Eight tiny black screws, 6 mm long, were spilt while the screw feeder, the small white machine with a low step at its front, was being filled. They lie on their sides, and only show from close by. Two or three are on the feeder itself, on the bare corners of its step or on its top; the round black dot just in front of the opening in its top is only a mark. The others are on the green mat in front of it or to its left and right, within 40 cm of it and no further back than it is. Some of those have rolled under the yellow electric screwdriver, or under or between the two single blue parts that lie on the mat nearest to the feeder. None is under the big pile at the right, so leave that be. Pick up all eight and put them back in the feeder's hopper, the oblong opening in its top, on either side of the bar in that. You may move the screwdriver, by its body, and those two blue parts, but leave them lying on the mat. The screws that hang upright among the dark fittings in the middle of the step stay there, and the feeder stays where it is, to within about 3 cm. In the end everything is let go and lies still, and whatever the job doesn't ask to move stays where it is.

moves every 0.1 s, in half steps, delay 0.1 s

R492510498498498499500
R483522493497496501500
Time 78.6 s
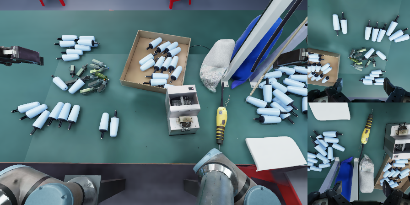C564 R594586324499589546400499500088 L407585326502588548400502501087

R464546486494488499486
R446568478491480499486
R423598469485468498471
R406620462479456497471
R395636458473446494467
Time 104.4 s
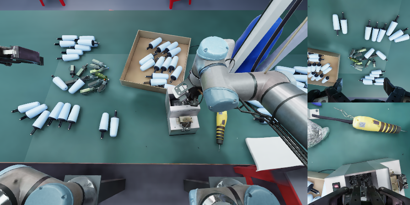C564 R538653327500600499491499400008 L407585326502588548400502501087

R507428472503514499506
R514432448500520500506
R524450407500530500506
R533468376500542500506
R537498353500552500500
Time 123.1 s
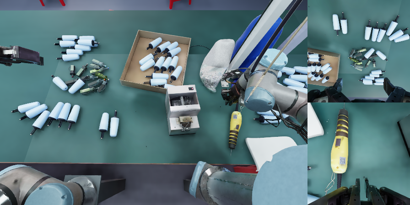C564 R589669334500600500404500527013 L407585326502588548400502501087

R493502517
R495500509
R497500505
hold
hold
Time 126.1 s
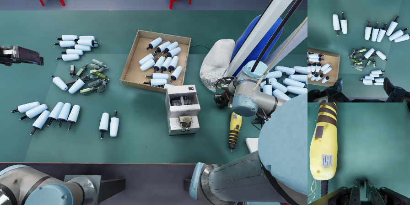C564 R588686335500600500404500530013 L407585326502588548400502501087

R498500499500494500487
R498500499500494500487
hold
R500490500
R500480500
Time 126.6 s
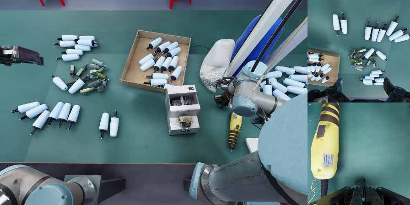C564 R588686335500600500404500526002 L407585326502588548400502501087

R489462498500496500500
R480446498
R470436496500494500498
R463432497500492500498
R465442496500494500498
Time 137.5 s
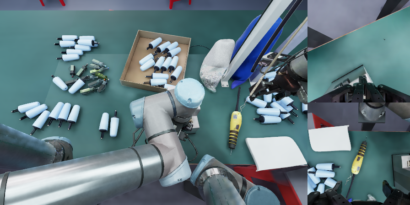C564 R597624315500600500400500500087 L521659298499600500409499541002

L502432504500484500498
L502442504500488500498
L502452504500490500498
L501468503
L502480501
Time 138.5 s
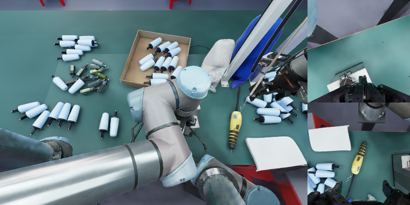C564 R597624315500600500400500500087 L521649299500600500406500534002

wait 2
L503488502500498500498
L504476505500496500498
L518456529500484500498
L533442551500474500498
L553444588500458500498
L571454617500446500498
L579476631500440500498
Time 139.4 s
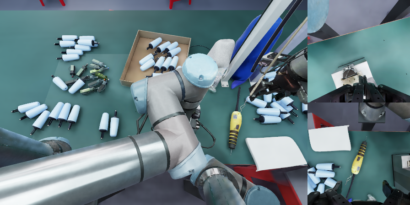C564 R597624315500600500400500500087 L526642306500600500403500522002

L581494635500440500498
L570520619499448502498
L558540599499458502498
L539564569499472502498
L526580543500482500498
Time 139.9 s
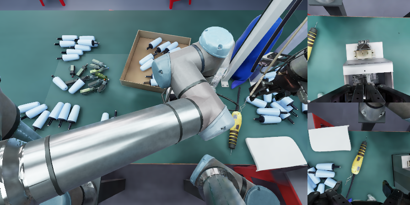C564 R597624315500600500400500500087 L537643324500600500400500495002

L514578524500490500498
L507570511
L501552505
L499534502
L500522500
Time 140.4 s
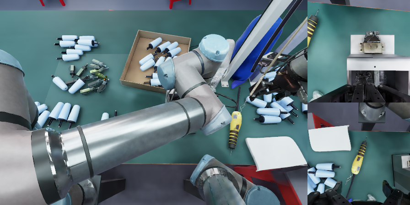C564 R597624315500600500400500500087 L539652327500600500400500491002

L498514499
L498510499
L498506499
L498506499
hold
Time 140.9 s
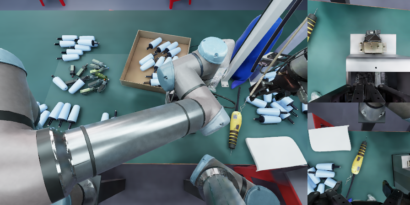C564 R597624315500600500400500500087 L539654327500600500400500491002

hold
hold
hold
hold
hold
L502496501500500500514
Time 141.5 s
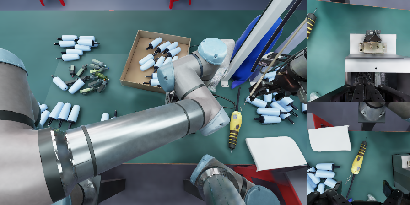C564 R597624315500600500400500500087 L538654327500600500400500491002

L502496501500500500505
L502480501500500500505
L502466501500500500505
L497440498
L494418494500498500495
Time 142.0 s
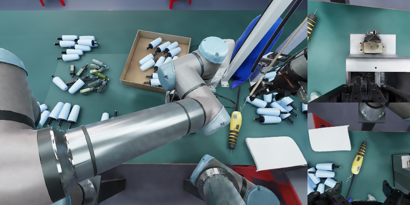C564 R597624315500600500400500500087 L539653327499600500400499491010

L466418471500494500506
L440422451500490500506
L402446418501482498506
L370468392500476500506
L348496375500472500500
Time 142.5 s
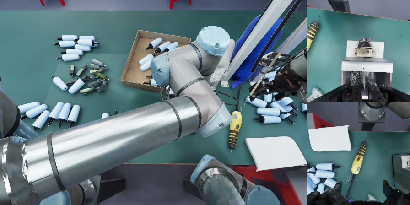C564 R597624315500600500400500500087 L530641320499600500401499486013

L335516365500468500500
L333542361500464500500
L330562362500462500500
L340590370501462498500
L347614377501464498500
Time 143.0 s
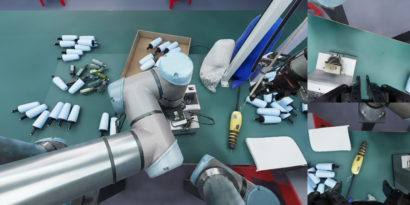C564 R597624315500600500400500500087 L508645302499600499405499470013

L373634396501468498500
L395650414500470500500
L427644442500476500500
L452636463500482500500
L471610478500486500500
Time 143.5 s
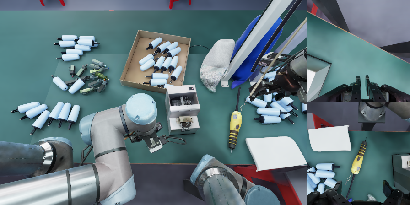C564 R597624315500600500400500500087 L490666287500600500411500454013

L484588488500492500500
L491558492
L496534495
L498518496
L498510499
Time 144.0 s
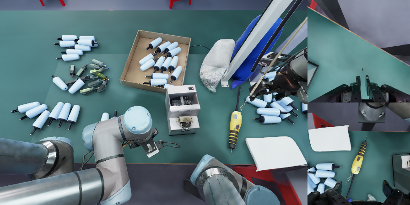C564 R597624315500600500400500500087 L488677286500600500413500451013

L498504499
hold
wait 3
L502508497
L504516493500502500500
L508528486
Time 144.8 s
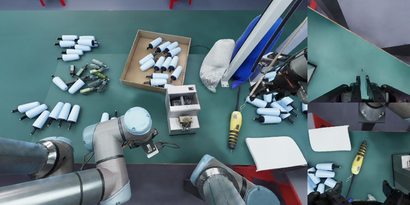C564 R597624315500600500400500500087 L488678285500600500413500451013

L511536481500504500500
L510540483500506500500
L509542484500506500500
L506534490500506500500
L504528493500506500500
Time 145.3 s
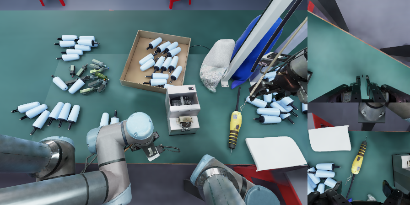C564 R597624315500600500400500500087 L489683283500600500412500453013

L502518497
L501512498
L501506498500500500500
L500504500500496500500
hold
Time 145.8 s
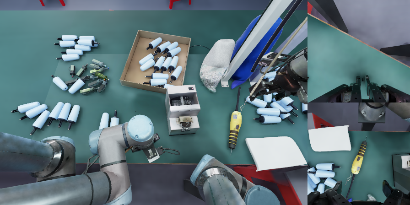C564 R597624315500600500400500500087 L489685282500600500411500454013

hold
L500500500500494500487
L500500500500494500487
L500500500500494500487
hold
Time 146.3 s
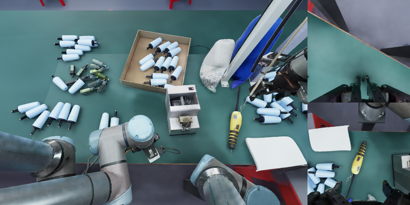C564 R597624315500600500400500500087 L489685282500600500412500452010

L502486501500498500493
L502472501
L503446502500504500500
L507422504500506500500
L506422506500508500498
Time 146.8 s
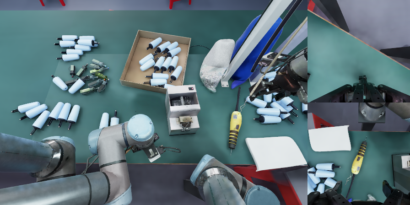C564 R597624315500600500400500500087 L489682282500600500413500451002

L506430506500506500498
L504450505
L502468504
L502482501
L502490501
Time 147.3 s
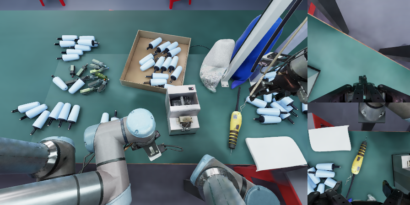C564 R597624315500600500400500500087 L490674283500600500412499452002

L502494501
hold
hold
hold
hold
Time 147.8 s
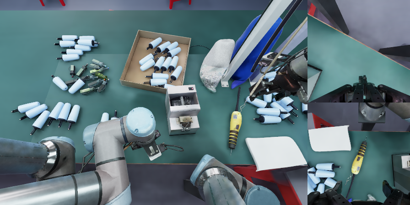C564 R597624315500600500400500500087 L490672283500600500412500453002

hold
L500504500
L498504499
L498504499
hold
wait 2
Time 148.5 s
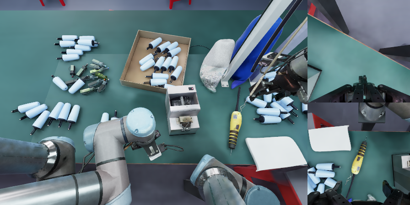C564 R597624315500600500400500500087 L490673283500600500412500453002

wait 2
L502484501
L503470502500504500498
L515438514500506500498
L527410525500510500498
L553386549500516500498
L577368570500522500498
L601366593501528498498
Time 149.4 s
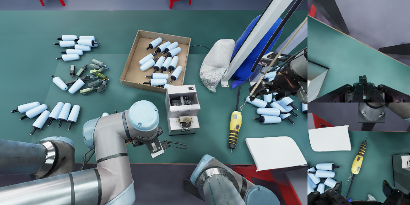C564 R597624315500600500400500500087 L494662287499600500410499457002

L619368610500532500498
L632382623500534500498
L640394632500536500498
L648414639500536500498
L652430644500536500498
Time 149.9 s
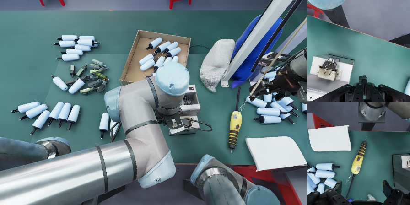C564 R597624315500600500400500500087 L513644304499600500404499473002

L648460639500532500498
L640484632500528500498
L614520610500522500498
L592550588501518498498
L560574560501512498498
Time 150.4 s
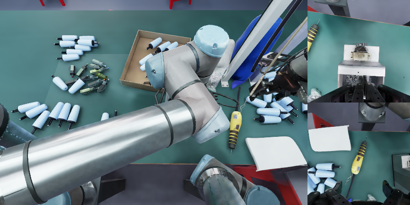C564 R597624315500600500400500500087 L534640322499600499401499488002

L536590537501508498498
L519582523
L509572512
L503552506
L500532504
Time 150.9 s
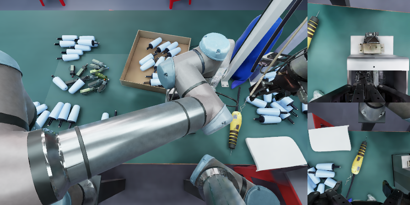C564 R597624315500600500400500500087 L539652327500600500400500492001

L499518502
L499510502
L499504502
hold
hold
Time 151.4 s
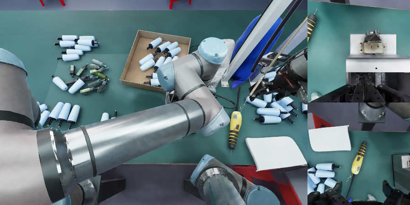C564 R597624315500600500400500500087 L539654327500600500400500492001

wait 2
L500500500500500500514
L500498500500500500507
L500484500500500500507
L500468500500500500507
L496446500
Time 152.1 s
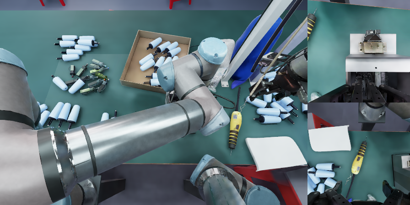C564 R597624315500600500400500500087 L539654327500600500400500492009

L493424500500498500500
L460424502500496500506
L428430504500494500506
L378448508500488500506
L338466508500486500506
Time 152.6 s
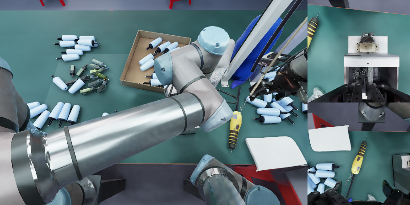C564 R597624315500600500400500500087 L533644328500600500401499490010

L307490510500482500500
L289508509500480500500
L283534511501478498500
L282554510501478498500
L294584508500478500500
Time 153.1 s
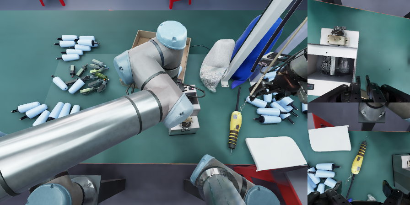C564 R597624315500600500400500500087 L503645330500600500402499480014

L306610508500478500500
L339630506500480500500
L368644504500482500500
L407640501500484500500
L437632501500488500500
